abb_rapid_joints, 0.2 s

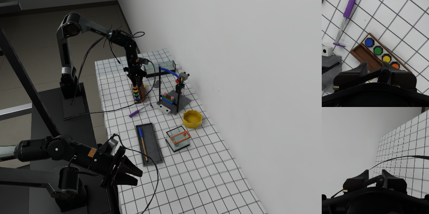R joints -6 30 -25 -42 30 -67, 214 -394 245, 81 -43 -40, -52 -19 -83, 29. L joints -15 101 -67 -13 54 -44, 333 202 85, 6 -19 -98, -61 77 -18, 27. Camera 199 -694 836, 20 67 -72, 96 -28 0
T_ROB_R: MoveAbsJ [-5.7,29.7,-24.8,-42.1,30.2,-67.4], vmax, fine, tool0;
T_ROB_R: g_MoveTo 28.5;
T_ROB_L: MoveAbsJ [-15.0,100.6,-66.6,-12.7,54.1,-43.5], vmax, fine, tool0;
T_ROB_L: g_MoveTo 27.1;

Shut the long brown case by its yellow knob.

T_ROB_R: g_MoveTo 28.3;
T_ROB_L: MoveAbsJ [-17.8,98.4,-68.5,-4.8,51.7,-30.6], vmax, fine, tool0;
T_ROB_L: g_MoveTo 26.1;
